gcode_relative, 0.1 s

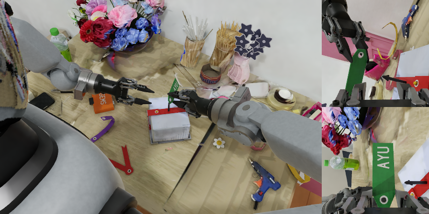R 438 7 207, 18 87 -46, 3 -47 -88, 33. L 424 88 171, 35 -92 -18, -35 4 -93, 46. Camera -14 -225 848, 50 31 -81, 52 -85 0

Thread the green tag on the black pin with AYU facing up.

T1 G91 G1 X0.5 Y-1.0 Z-1.8 A-1.5 B-0.2 C-0.2 S23.2
T2 G91 G1 X-3.0 Y0.2 Z-3.0 A1.4 B1.0 C0.4 S46.5
